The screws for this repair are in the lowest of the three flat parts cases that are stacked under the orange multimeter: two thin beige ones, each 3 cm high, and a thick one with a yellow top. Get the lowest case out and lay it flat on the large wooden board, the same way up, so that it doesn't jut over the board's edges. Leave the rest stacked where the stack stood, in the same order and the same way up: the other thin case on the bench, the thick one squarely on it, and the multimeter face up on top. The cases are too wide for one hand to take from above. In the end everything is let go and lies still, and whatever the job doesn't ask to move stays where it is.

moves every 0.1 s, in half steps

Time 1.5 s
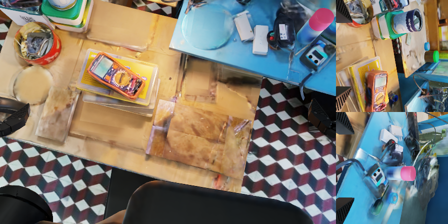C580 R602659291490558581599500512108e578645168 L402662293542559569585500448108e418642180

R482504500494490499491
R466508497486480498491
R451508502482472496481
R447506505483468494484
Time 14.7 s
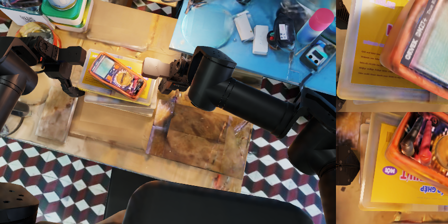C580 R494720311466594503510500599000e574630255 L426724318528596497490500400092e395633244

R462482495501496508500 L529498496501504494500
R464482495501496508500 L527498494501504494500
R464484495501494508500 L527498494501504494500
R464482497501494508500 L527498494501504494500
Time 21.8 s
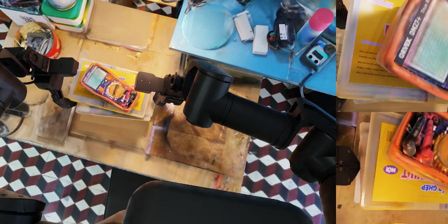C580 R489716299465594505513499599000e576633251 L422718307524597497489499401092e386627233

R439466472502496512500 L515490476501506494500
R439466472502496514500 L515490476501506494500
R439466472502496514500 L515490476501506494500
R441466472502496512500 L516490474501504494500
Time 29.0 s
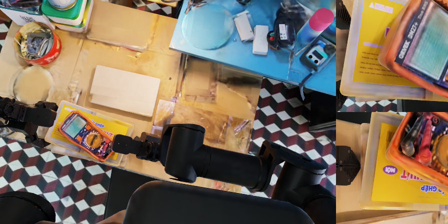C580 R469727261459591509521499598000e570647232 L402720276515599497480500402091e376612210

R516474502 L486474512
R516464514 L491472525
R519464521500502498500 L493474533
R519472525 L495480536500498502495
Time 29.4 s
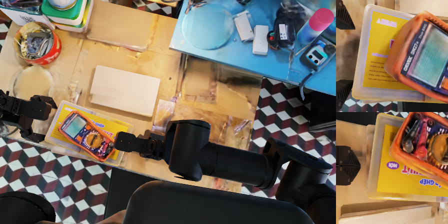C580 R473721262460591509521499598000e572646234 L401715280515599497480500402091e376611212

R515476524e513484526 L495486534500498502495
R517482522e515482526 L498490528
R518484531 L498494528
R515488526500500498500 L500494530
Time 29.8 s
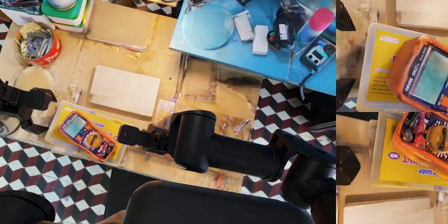C580 R476718266460591509521499598000e575643238 L401713286515599497480500402087e375611217

R515488526 L500494530
R517488526 L500496530502498500500
R518490529 L500498528
R516490528 L500498528
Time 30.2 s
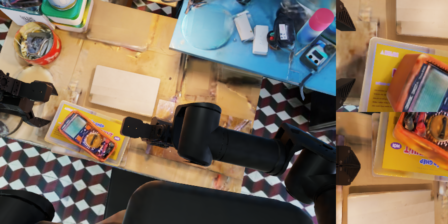C580 R479717271461591509521499598000e576641241 L402712291515599497481500402087e375611222

R516492528500500498500e510478528 L502496531500500500495
R518494529e510478530 L504498533500500500495
R518494533 L502498531
R519496527 L504498529
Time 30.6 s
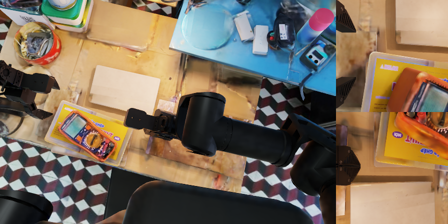C580 R481715276461592509521499598000e578638245 L403712297516599497480500402082e376611227

R517498524 L504498531
R519498527498500498500 L504498531
R519498527 L506500529500498500500
R518496529 L508502529
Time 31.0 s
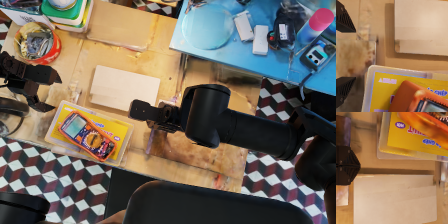C580 R484715281462592508521500598000e580635247 L405712303516599497481500402082e378614231

R519498527501500496500 L506502529
R519498527 L508500529500498500495
R515498526 L510500530500498500495
R517498526 L510502530
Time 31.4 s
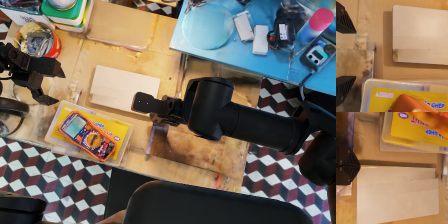C580 R487714286463592508520500598000e581633250 L407712308516599497481500402078e381619235

R519500527e510478519 L513502526
R518500529e508478519 L515502526
R520498531501502496500 L515502524
R518498529 L515504522
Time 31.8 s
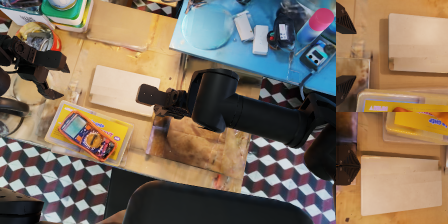C580 R490714291464593508521499598000e582629253 L411712312516599497481500402078e384622238

R515498526 L517506520500500498500
R516498528 L520506519
R519500525 L518504515502498500495
R517500522 L519504511502498500495
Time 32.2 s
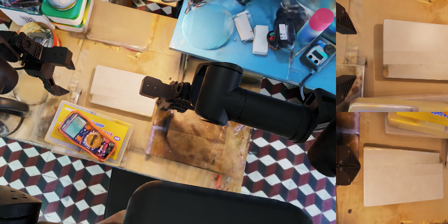C580 R493714296464593508521499598000e583627254 L415713315517598497482500402076e387625240

R513500520500500498500 L517504508
R513500520 L515504508
R506498513 L507504507
R507498511 L508504503
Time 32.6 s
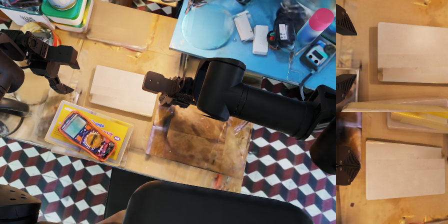C580 R494714299465593509521499598000e583626255 L418714317518598498482501402073e389627241

R507500511 L508504501
R508500515500500498500 L512504502
R508500513 L512502502
R507498511 L510502501
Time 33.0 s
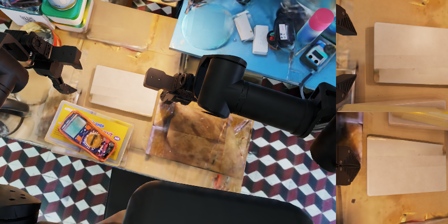C580 R496714301465593509521499598000e583625256 L420715317518598497482501402073e389628241

R505498509 L508502503
R507500509 L508502503
R505500507 L504502503
R505500507 L504502501
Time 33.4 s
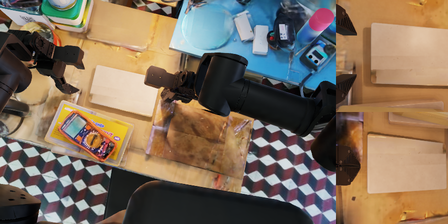C580 R496714303465593509521499598000e583624257 L422715317518598497482501402073e390629242

R505500509 L504502501
R507500509 L506502499
R505498509498500498500 L506502499
R505500509 L506504499
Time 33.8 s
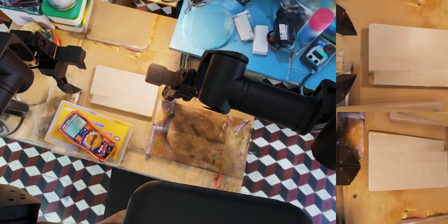C580 R497714304466594508521499598000e583623257 L423715317518598498482501402073e390629242

R503498508 L506506497
R505500507 L506504499
R505498509 L506502499
R505500509 L506502499
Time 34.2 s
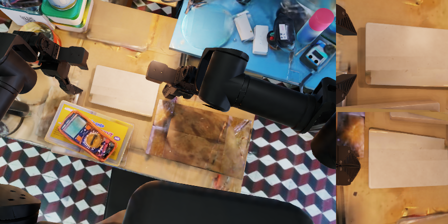C580 R498714306466594508521499598000e583623258 L425716317518598498482501402073e391630242

R503500506 L504502501
hold
hold
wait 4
R498510500 L498512500
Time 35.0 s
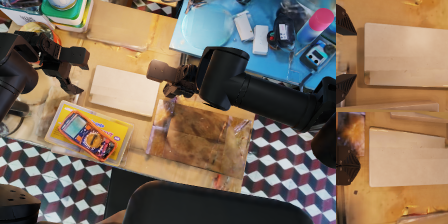C580 R498714307466594508521499598000e582623258 L425716317517598498482501402073e391630242

R496522499 L498524500
R494530497 L500530500
R497522496 L500520500
R496522497 L500520500498500500500
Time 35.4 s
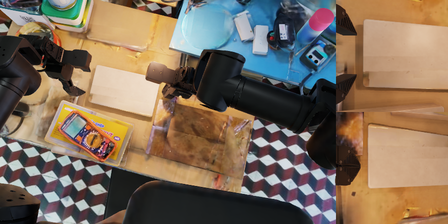C580 R497719307466594508521499598000e580624258 L425721316517598497482500402073e393632242

R494526499 L500524502
R495532495 L500530502
R495528495 L498526502
R496526497 L500524500
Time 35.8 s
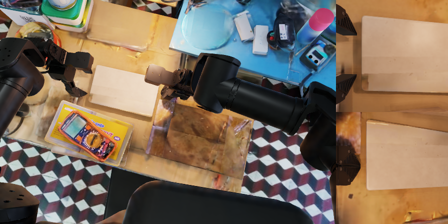C580 R496724307466594508521499598000e578626257 L425726317517598497482500402073e396634244

R494526497 L500524500
R494520497 L504518499
R492514497 L508510499
R494506499 L512504500
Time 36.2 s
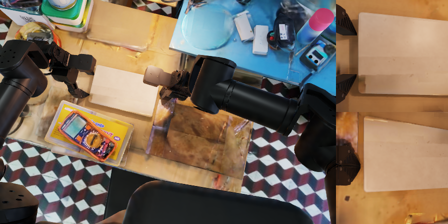C580 R494727307466594508521499598000e575627257 L426730316517598497482500402073e397635244

R498502498 L512502498
R490498497 L516500498
R480494497499500504500 L517502494499502496500
R476492497 L517500494
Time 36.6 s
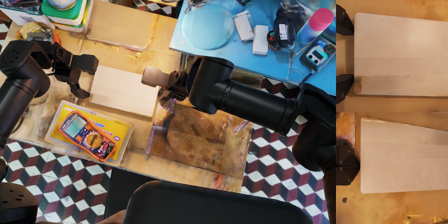C580 R493727307466594508521499598000e574627257 L428730316518598497482500402073e398636244

R476490499499498506500 L519500494
R470488498499496506500 L523500495499502496500
R470470498501498506500 L523484497501502494500
R472454500501498506500 L521468497501502494500
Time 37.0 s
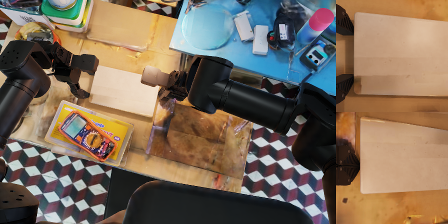C580 R493726306467594507521500598000e574627257 L428728316517598496482499402073e397635244

R469440502501498508500 L520454499501504494500
R471436502501498508500 L520450499501504494500
R474454501503496506500 L520468499
R473472502503496506500 L523488497
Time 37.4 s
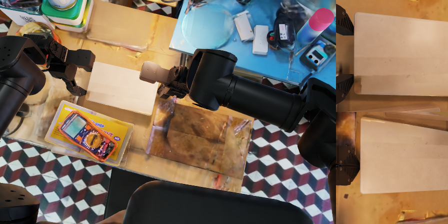C580 R493719307466594507521500598000e577625259 L428721316517598497482500402073e395633243

R474484499501498506500e497508496 L523498495
R474484499501498506500e495508495 L523498495
R472484498501498506500 L521498495
R472484498501498506500 L521498495
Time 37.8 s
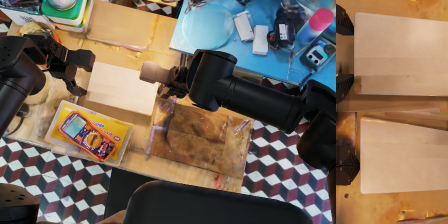C580 R493719307467594507521500598000e576625258 L428721316518598497482500402073e395633243

R472484498501498508500 L521498495
R472484498501498508500 L521498495
R474484501501498506500 L521498495
R474484501501498506500 L521498495
R472484500501498506500 L521496497
R482474496501496506500 L533488492
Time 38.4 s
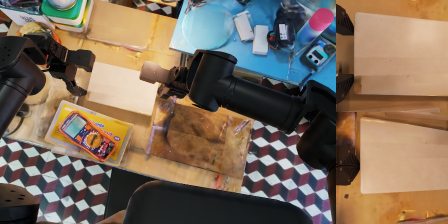C580 R493719307467594507521500598000e577625258 L428721316518598496482499402073e395633242

R493464491501496508500 L544478486
R497464490501498508500 L550478487501504494500
R497468490501498508500 L548482486501504494500
R497470490501498506500 L548486486
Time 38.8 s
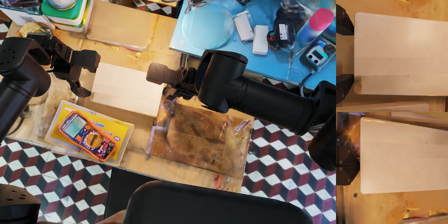C580 R498716305466594507521500598000e583624257 L433718314518598496482500402073e394634241

R497472490501498506500 L548488486
R497476492501498508500 L546490488
R499478492501496508500 L548492486
R499480490501496506500 L550494485
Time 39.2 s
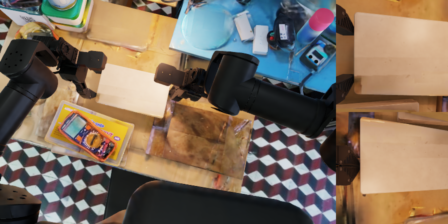C580 R504714303466594507521500598000e588623255 L439716313518598497482500402073e395635240

R497480490501498506500 L549494484
R500482488501498506500 L549494484499504496500
R502484488501496506500 L550496485499504496500
R501484490501496506500 L552496485499504496500
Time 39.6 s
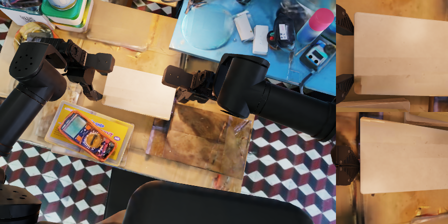C580 R509713302467594507521500598000e593623253 L444716311517598496482499402073e397637240

R499484490501498508500 L548494486499504496500
R499484490501498508500e522502483 L548494486499504494500
R499484490501498506500 L550496487501504494500
R501484490501496506500 L550496487501504496500
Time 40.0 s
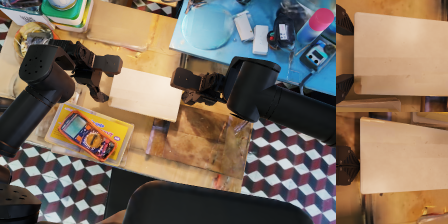C580 R514713300467594507522500598000e598622250 L449716310517598496482499402073e399639240

R499486490501496506500 L549496484499504496500
R499486490503496506500 L549494484499504494500
R499486490503498506500 L549494484499504494500
R502488488501498506500 L551496483499504494500
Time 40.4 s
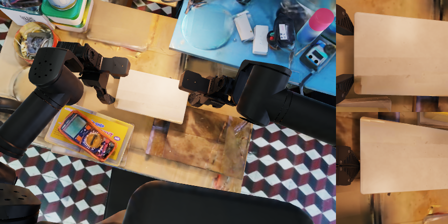C580 R520713298467594508522499598000e603621248 L455716308517598496482499402073e401640240

R500488488501496508500 L549496484499504496500
R500486488501496508500 L547496484501504496500e507502505
R500488486501496506500 L549496482501504494500e505502505
R498488484501496506500 L547494480499504496500
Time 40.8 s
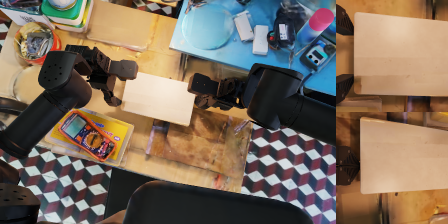C580 R525713296466594508522500598000e607619245 L460716306517598496482499402073e403641240

R498488486501496506500 L547494482499504496500
R500488486501498506500 L549494482499504494500
R498488484501498506500 L547494480499504494500
R498488484501496506500 L547494480501504496500
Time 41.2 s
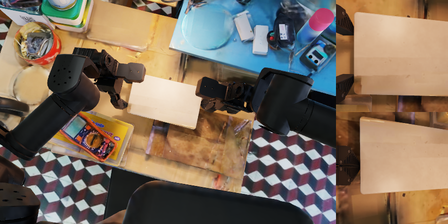C580 R530713294467594508522499597000e611618241 L466716304517598496482499402073e405643240

R498488486501496506500 L545494482501504496500
R498488482501496506500e515502478 L545494478499504496500
R496488481501496506500e517502476 L545494478499504496500
R498488482501498508500 L545494478499504494500e507502505
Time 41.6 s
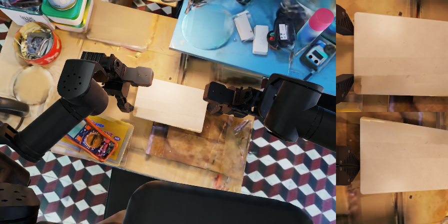C580 R536714291467594508522499597000e615617237 L471716301517598496481499402073e407644240

R496486485501498508500 L543494480501504494500e505500507
R494486483501496506500 L541494479501504496500
R492486481501496506500 L539494477
R497488479501496506500 L544494474499504496500
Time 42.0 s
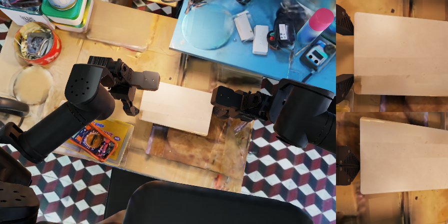C580 R540713288467594508523499597000e619615233 L475716298517598496481499402073e408645240

R495490479501496506500 L542494475499504496500
R495490477501496506500 L542494473499504496500
R493490477501496508500 L540494473499504496500
R495490477499496506500 L542494471499504494500
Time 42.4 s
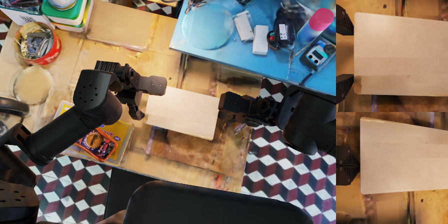C580 R545714285466594508522499597000e622613229 L480716295517598496481499402073e410646240

R493490477499496506500 L540496471499504494500
R491490475501498506500 L538496471e504502503
R491490475501498506500 L538496469e503500504
R490490472501496508500 L537494469
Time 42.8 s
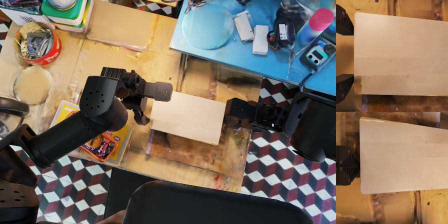C580 R549714280467594508523499597000e625611225 L484716290518598496481499402073e411647240

R489490476501496508500 L536496473
R491492475501496506500 L536496471
R490494472501496506500 L535498468
R490494470499496506500 L535498466
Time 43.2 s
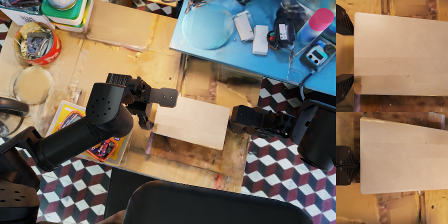C580 R552714276466594509523499597000e627609221 L487717286518598496481499402073e413648238

R487494474499496506500 L535498468
R487494474501498506500 L535498468
R488496472501498508500 L533500466
R486496472499496508500 L533500466e506504501
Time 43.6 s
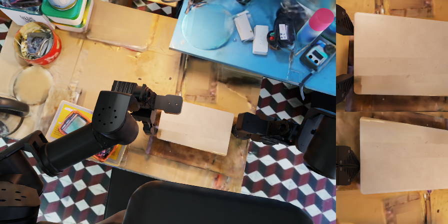C580 R556716272466594509523499597000e629607217 L491718282518598496481499402073e414649237

R485496476499496506500 L530498470e506502503
R478492481501496506500 L525496477
R476492485501496508500e502504484 L523498481
R478494485501496508500 L525500479
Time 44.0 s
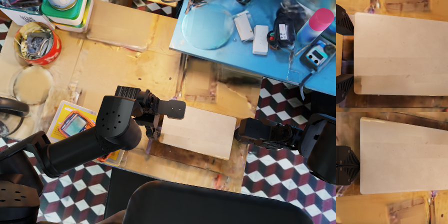C580 R557717268467594508523500597000e630606215 L493719279518598496481499402073e414649237

R478496483501498508500 L525500477
R478496485501498506500 L525500479
R478496487501498506500 L525500481
R476494487501496508500 L523500481
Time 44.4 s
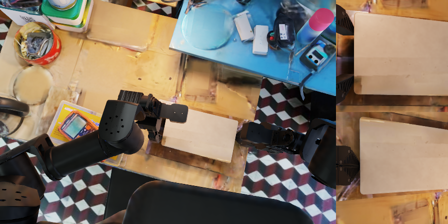C580 R559718266467594509523499597000e630606213 L494720277518598496481499402073e415650236

R474494486501496508500 L521500481
R473492490501496508500 L520498485
R473494492501498506500 L520498487
R471496494501498506500 L520500489
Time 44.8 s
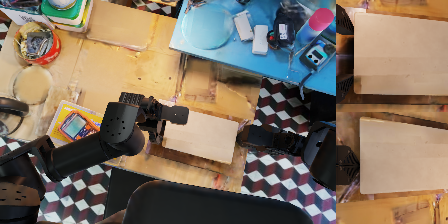C580 R560719265467594509523499597000e631605212 L495721275518598496480499402073e416650235

R471496492499496508500 L518502486
R471496494499496508500 L518502486
R471498494501496508500 L518502486
R471498494501498508500 L518502486
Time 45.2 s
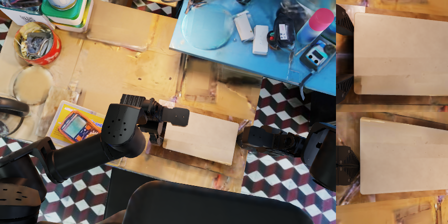C580 R560720264466594509523499597000e631606212 L495722275518598496481500402073e416651234

R471498492499498506500 L520502487
R473496494499498506500 L518500488
R476494495499498506500 L513498490498504498500
R478494495499498506500 L513496492
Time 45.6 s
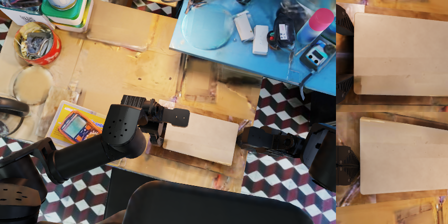C580 R560721264467594508523500597000e631606212 L495723274517598496481499402073e416651234

R480496495 L511496491
R482496496 L511496491
R482494496 L511496491
R482494496 L511496491
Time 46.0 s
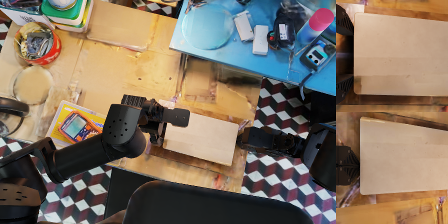C580 R560721264466594508523500597000e631606211 L495723274517598496480499402073e416651234

R482494498 L511496491
R482494498 L511496491
R482494498 L511496491
R482494498 L511496491
R482494498 L511496491
R482494498 L511496491
R490494497500498502500 L505496495500502498500
R501494496500500500500 L498496498
R509496495 L492496499500500500500
R519500496500500498500 L486498502
R519488492 L475480505
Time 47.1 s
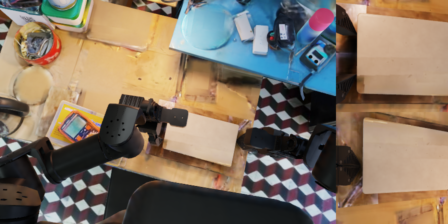C580 R562720263466594508523500597000e631604210 L493722275517598496480499402073e414650234

R513472490 L467458508
R503472494 L473458508
R498480502 L481470508
R494486501 L485476504
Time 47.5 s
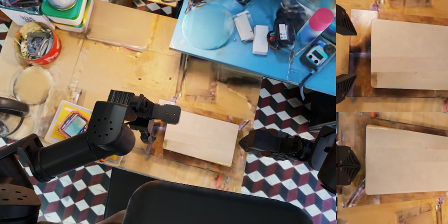C580 R562716261467594508523500597000e633602209 L488715275517598496480499402073e409647235

R494486501 L483474504
R496486501 L483474506
R496484501 L483474506
R498488502 L487478504
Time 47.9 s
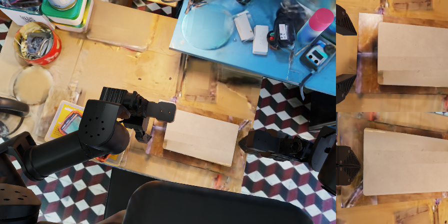C580 R561714261467594507523500597000e633601209 L485710276517598496480499402073e406645236

R492490503 L485478504e481482518
R490490503 L483478504e477480519
R484490502 L481476506
R484490502 L484476502
